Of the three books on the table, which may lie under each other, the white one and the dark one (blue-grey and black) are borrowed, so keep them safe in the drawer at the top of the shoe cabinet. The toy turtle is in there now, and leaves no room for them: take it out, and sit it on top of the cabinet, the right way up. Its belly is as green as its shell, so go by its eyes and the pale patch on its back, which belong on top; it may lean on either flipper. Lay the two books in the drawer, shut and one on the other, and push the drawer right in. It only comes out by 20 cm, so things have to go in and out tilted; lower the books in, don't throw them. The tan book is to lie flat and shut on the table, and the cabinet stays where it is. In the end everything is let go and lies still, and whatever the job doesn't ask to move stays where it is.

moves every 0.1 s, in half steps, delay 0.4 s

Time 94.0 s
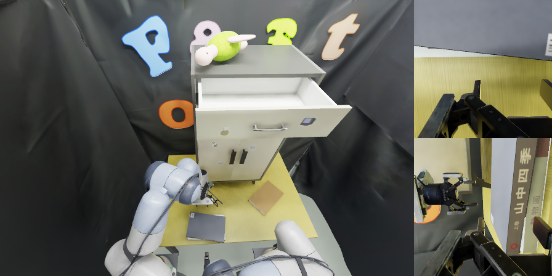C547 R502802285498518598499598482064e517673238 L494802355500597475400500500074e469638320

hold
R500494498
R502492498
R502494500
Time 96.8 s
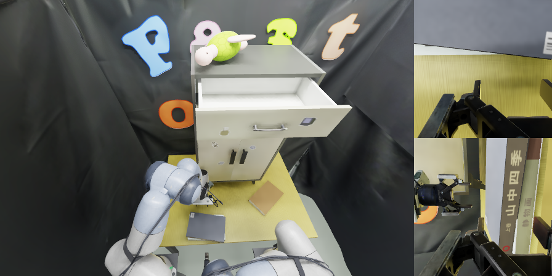C547 R502806285500518598501598482064e517677239 L494802356499597475400499500074e470639321

L513580484
L515566484
L513542480
L512520478
L511504471
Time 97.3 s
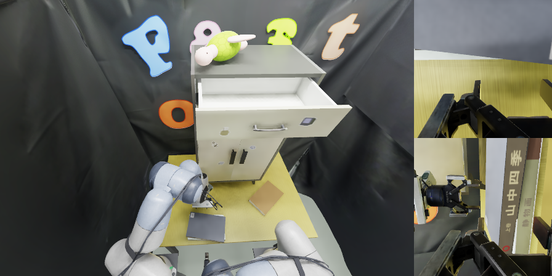C547 R502806285500518598501598482064e517677239 L493810353498597476400498500074e471644323

L509496465
L507492455
L504492448
L502490450
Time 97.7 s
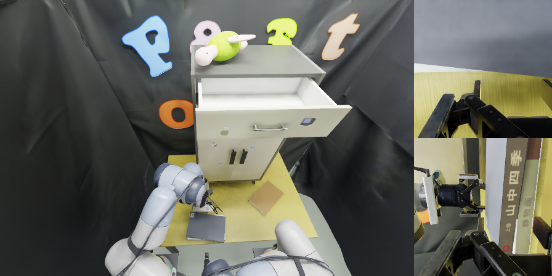C547 R502806285500518598501598482064e517677239 L493818350498597475400498501074e473650326

L500490445
L500488447
L500486447
L501484454498494500500
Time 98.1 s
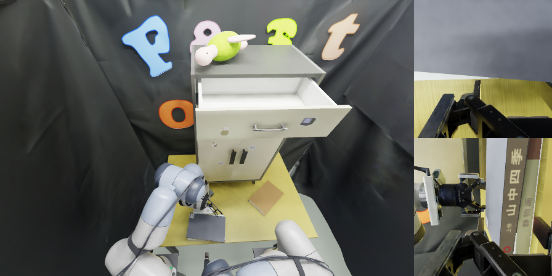C547 R502806285500518598501598482064e517677239 L494818347499597477400499502074e473650326

L501484456498494500500
L501482456498494500500
L499482453496494501500
L500482449496494501500
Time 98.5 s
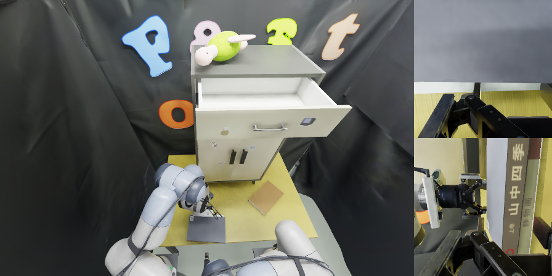C547 R502806285500518598500598482064e517677239 L494819344499597477400499503074e474650326

L499482453496494501500
L499480457496494501500
L500480464496494501500
L499480467496494501500
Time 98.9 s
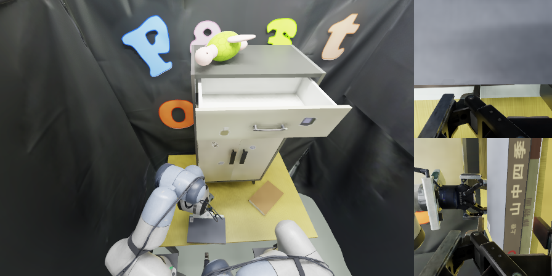C547 R502806285500518598500598482064e517677239 L495819342499598478400500502074e474650326

L499480469496496499500
L499480469496496499500
L498480471
L499482482
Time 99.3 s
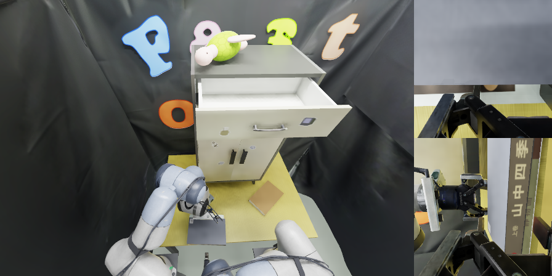C547 R502806285500518598500598482064e517677239 L495819340499598478400500502074e474650325

L499488494
L500494502
L499500506
L499504506
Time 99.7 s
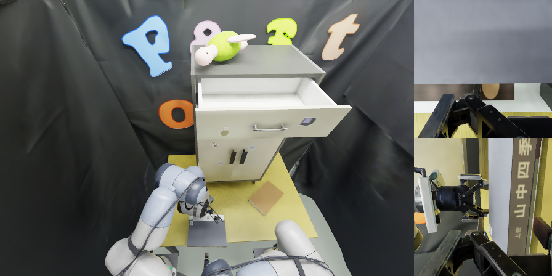C547 R502806285499518598500598482064e517677239 L495818336499597476400499499074e475648324

L499504506
L499504506
L499504506
L499504506
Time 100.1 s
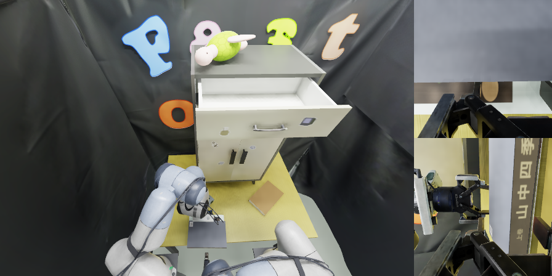C547 R502806285499518598500598482064e517677239 L495816335500597476400500500074e474647324

L499504506
L499504506
L499504506
L501504506
L501504506
L503504507
L503504505
L502506502
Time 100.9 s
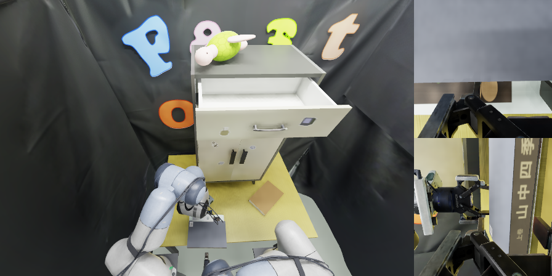C547 R502806285499518598500598482064e517677239 L494816335500597476400500501074e474647324

L500506500
L500506500
L500506500
L500504500
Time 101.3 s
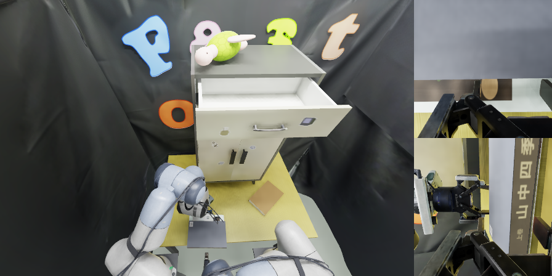C547 R502806285499518598500598482064e517677239 L494816336500597476400500500074e474647324

hold
hold
hold
hold
hold
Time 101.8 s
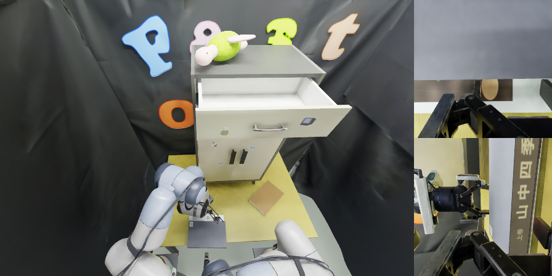C547 R502806285499518598500598482064e517677239 L495817336500597476400500500074e474647324

R502518502506500501500 L500498516
R503534507512502500500 L499496530
R504550511520502501500 L497488544
R506562513526502500500 L495482548
R509550520522502499500 L484460550
R510534524518504501500 L474438549
R509514522512504500500 L472434538
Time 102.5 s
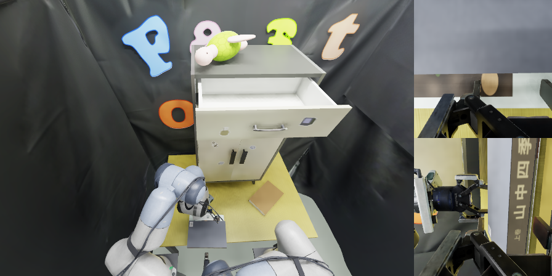C547 R502809285499515599500599485064e517682238 L494817339500597477400500500074e474647324

R505496523508506501500 L458426536496498499500
R502488525504506501500 L446424534494494501500
R502486525504506501500 L437428531492492501500
R506488527 L423438529490488500500
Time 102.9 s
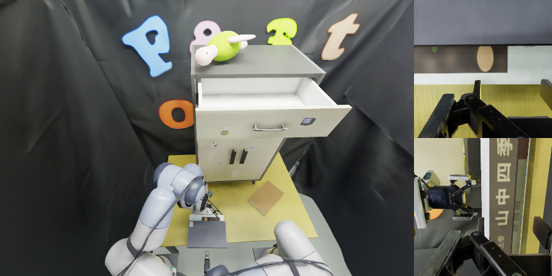C547 R503816289498508600501600492064e518692236 L493814346500597477400500499074e472646324

R508490530 L415448525490484498500
R510492530 L414458521488482498500
R511494532 L416464519488482498500
R513496532 L428466519488482498500
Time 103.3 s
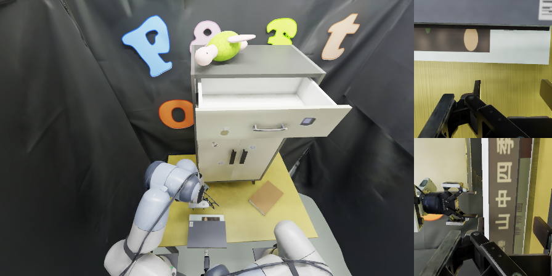C547 R502816292498505600500600495064e518695237 L486806353501597474400500495074e467640323

R514496530 L443470517490484498500
R512496528 L455472515492488499500
R511496522 L470474510494490497500
R509496520 L477476507494492497500
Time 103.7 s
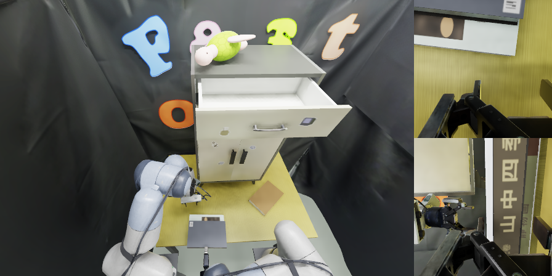C547 R501815296499504600499600496064e517695237 L471802358504595469401500485074e458637324

R507496519 L481478505494492497500
R507496519 L483478503496494497500
R507496521 L485478504496494497500
R507496521 L485478504496494497500
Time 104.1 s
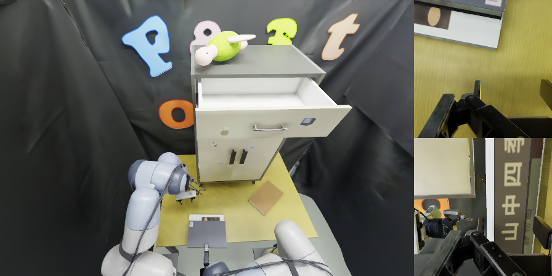C547 R502815298500503600500600497064e517695238 L464800360506594466402499480074e454637325

R507494521 L485478504496494497500
R505494519 L485478504496494497500
R506494515 L491480503
R506494511 L496482499
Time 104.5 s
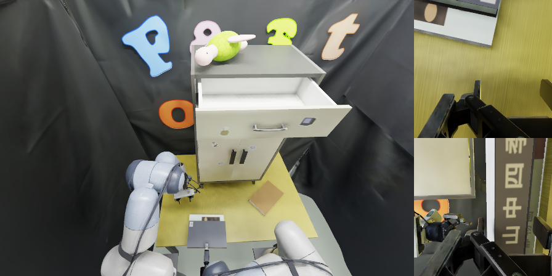C547 R502815300500503600500600497064e517695239 L461799361507593465403499477074e452637325

R507494509 L500482498
R505494509 L503484496
R505494507 L503484496
R504492503 L503484496
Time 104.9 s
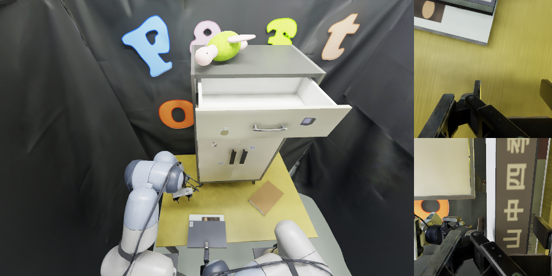C547 R502815302500503600500600497064e517695240 L459799362508593464403499475074e451637325

R502492498 L502484498
R501494496 L500486498
R501496494 L498492498
L497496495
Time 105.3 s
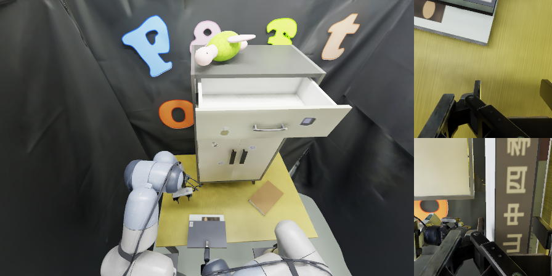C547 R503815303500504600500600496064e516694241 L459798362509593464403499474074e451637325

L497500493
L499502494
L499502494
R498504502 L501502496
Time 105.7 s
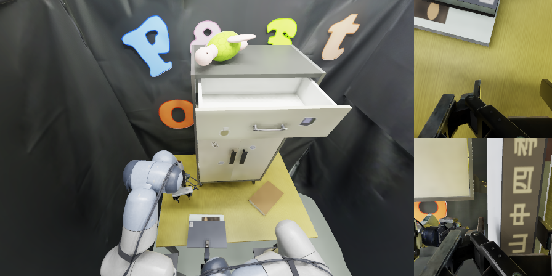C547 R503814303501505600500600495064e516692242 L460797362510593464403500474074e451636325

R498504502
R498504502
R498504502
R498504502
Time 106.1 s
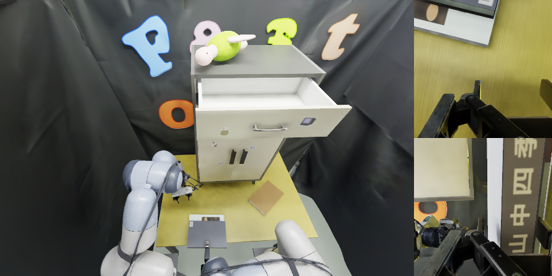C547 R503814303501505600500600495064e516692242 L459797362510593463403500474074e450636325

R498504502
R498502502500498500460
R498502502500498500460
R500502502500500500460
R502502502500500500460
R502498502502500500462
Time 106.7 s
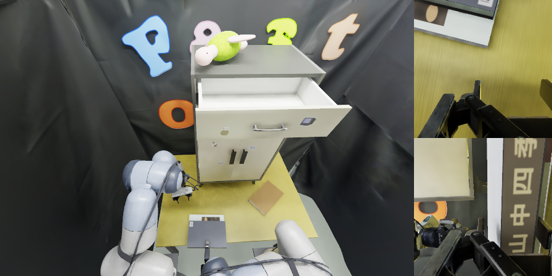C547 R503814303500505600500600495063e516692242 L459797361510592463403500474074e450635324

R502498502502500500462
R502488502502500500462
R502478502
R504462503
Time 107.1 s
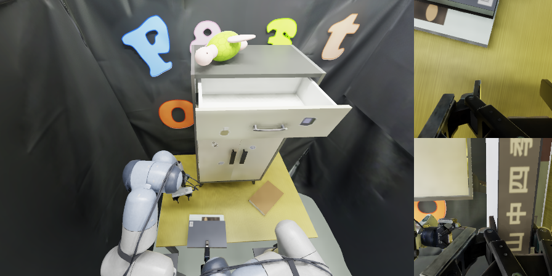C547 R503815302500506600500600494038e516692242 L459797362510593464403500474074e450635324

R506448503
R508430503
R508412501
R504414501
R502424500
R500438500
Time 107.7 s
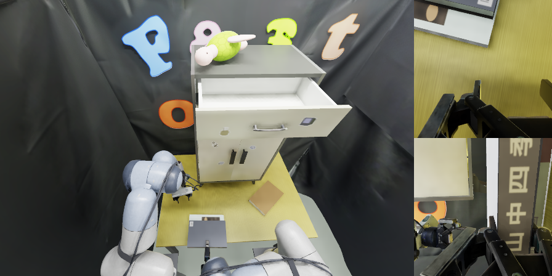C547 R503814303500506600500600494038e515691242 L459797361510593464403500474074e450635324

R502450500
R502456500
R502458500
R498460500
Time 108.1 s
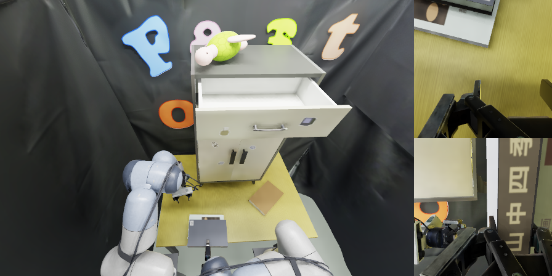C547 R504809303500506600500600494038e515686241 L460797361510593464403500474074e450635324

R498466500
R498474498
R500488498
hold
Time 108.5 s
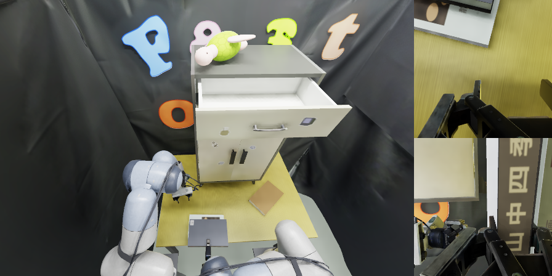C547 R505807303500506600500600494038e515684241 L460797361510593464403500474074e450635324

R502506498
R502508498
R502508498
R502508498
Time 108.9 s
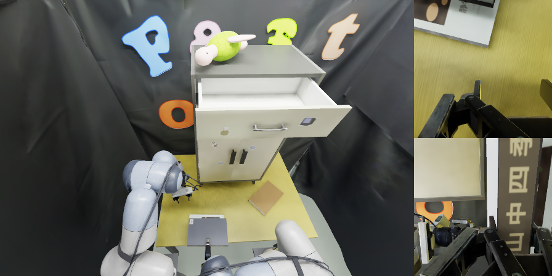C547 R504802303500505600500600495038e515680241 L460797361510593464403500474074e450635324

R502508498
R502508500
R500508500
R500506502
R498506500
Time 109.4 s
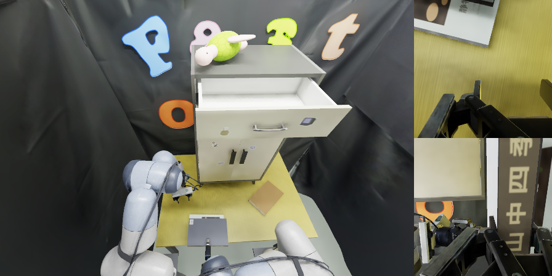C547 R504802303499505600500600495038e515680241 L460797361510593464403500474074e450635324

R496504499
R496502499
hold
hold
hold
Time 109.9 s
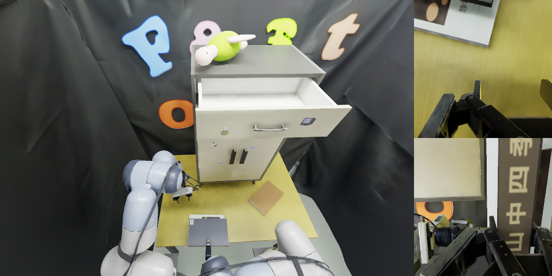C547 R505803303499505600500600495038e515681241 L460797361510593464403500474074e450635324

hold
hold
hold
R508472499
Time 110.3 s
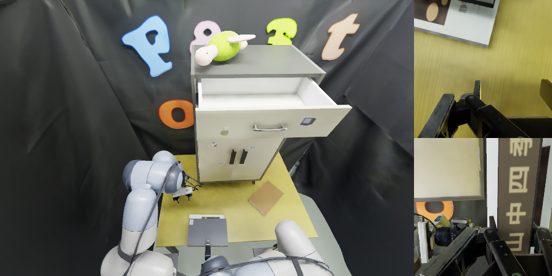C547 R504803303500505600500600495038e515680242 L459797361510593464403500474074e450635324

R512446498
R517418497
R521394493
R525376494
R523394493
R525394496494502499490
R529394498494502499490
R531390499
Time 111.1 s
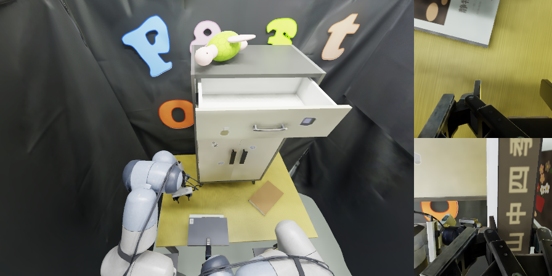C547 R505796303499503600500600497038e516676242 L459797361510593464403500474074e450635324

R526406500
R527402498
R527398498
R529390498
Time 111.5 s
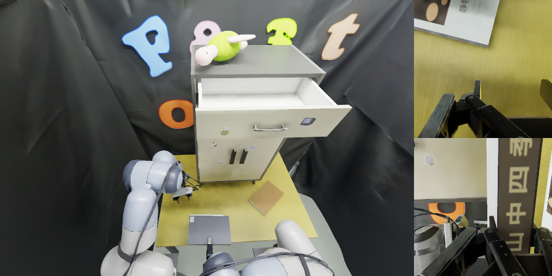C547 R507782302500503600499600497038e519661242 L459797361509593464403500474074e451635324

R525406498
R525402498494500497490
R527398498494500497490
R529390498
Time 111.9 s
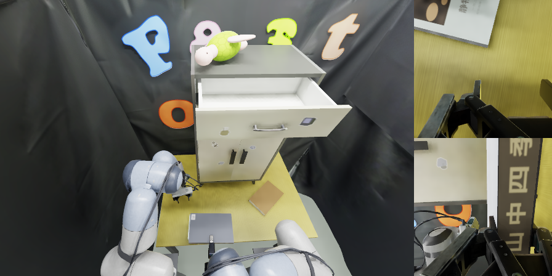C547 R509772302500503600499600497038e522651244 L459797361509593464403500474074e451635324

R525406498
R525402498494500497490
R525400498494500499490
R527392498
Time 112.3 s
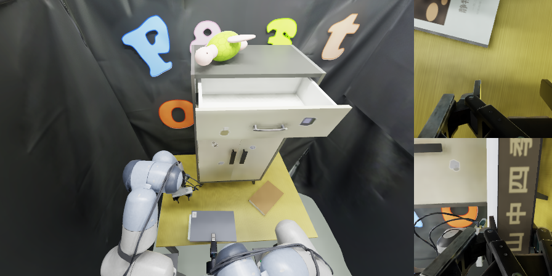C547 R512760302500503600499600497038e528640245 L459797361509593464403500474074e451635324

R523410497494500499490
R523406497494500499490
R523402497494500499490
R523394497494498497490
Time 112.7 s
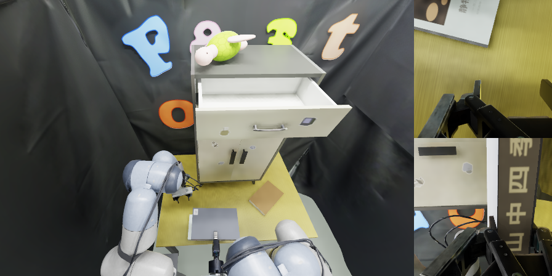C547 R514748302500502600500600498038e536630248 L459797361509593464403500474074e451635324

R519410497494498499490
R519406497492498499490
R521402495492498499490
R521394495494498499490
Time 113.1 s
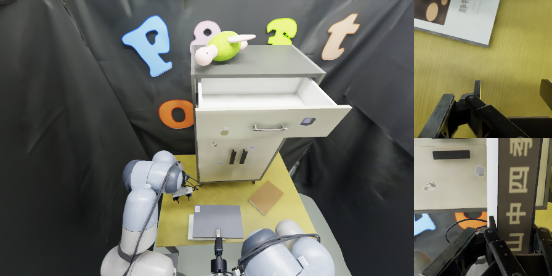C547 R517736302501502600500600498038e545620250 L459797361509593464403500474074e451635324

R517412495494496501490
R517408495494496501490
R517406493494494501490
R518396491494494499490
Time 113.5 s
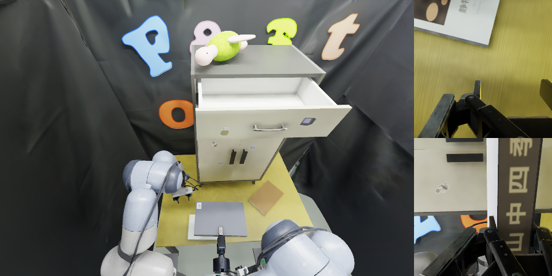C547 R520722302502502600501600498038e559612254 L459797361509593464403500474074e451635324

R514414490494494501490
R512410488494494501490
R512406486494492501490
R513398484494492501490
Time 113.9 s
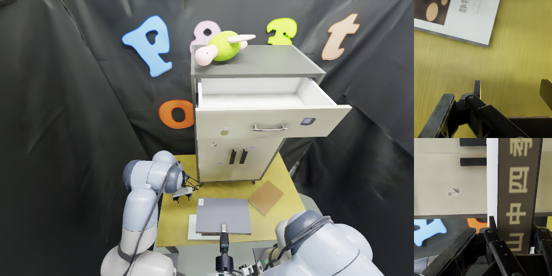C547 R522712302503502600501600498038e571606258 L459797361509593464403500474074e451635324

R509414483494492501490
R509412483494492501490
R511408483494490501490e638514539
R509400481494490501490e641520542
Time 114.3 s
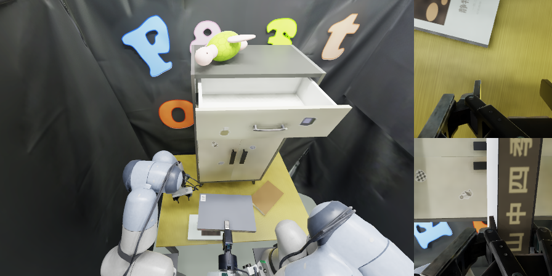C547 R524700302504501600501600498038e586604262 L459797361509593464403500474074e451635324

R507416483494490501490
R506410487493490503490
R506406489493492503490
R506398487496492501490
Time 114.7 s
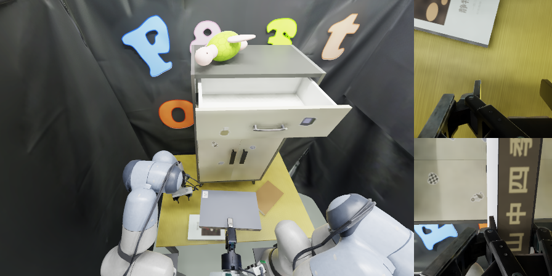C547 R527688301504502600501600498038e600603266 L459797361509593464403500474074e451635324

R500412484496490501490
R497406479495488503490
R493400477495486503490
R492388474495486503490
